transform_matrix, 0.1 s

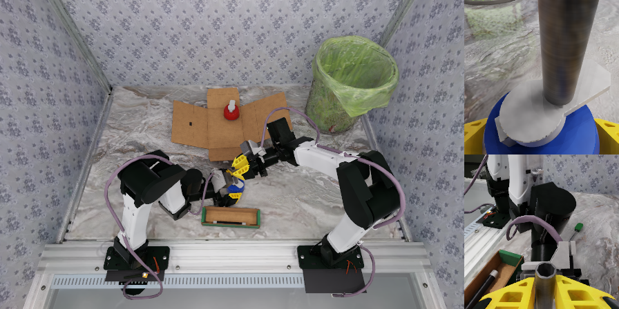R 238 -10 150, -28 93 -24, 96 29 -3, 13. L 244 -7 16, 30 -91 -29, -95 -32 0, 70. Camera -112 -1 853, 50 0 -87, 0 -100 -1
right matrix: -0.043 0.958 -0.285 0.238 0.241 0.287 0.927 -0.010 0.970 -0.029 -0.243 0.150; gripper: 0.013
left matrix: 0.094 -0.948 0.303 0.244 -0.280 -0.317 -0.906 -0.007 0.956 0.000 -0.295 0.016; gripper: 0.070

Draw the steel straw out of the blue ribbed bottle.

right matrix: -0.046 0.955 -0.292 0.235 0.225 0.295 0.929 -0.013 0.973 -0.023 -0.229 0.143; gripper: 0.000
left matrix: 0.129 -0.943 0.306 0.241 -0.354 -0.332 -0.874 0.000 0.926 0.004 -0.376 -0.013; gripper: 0.059
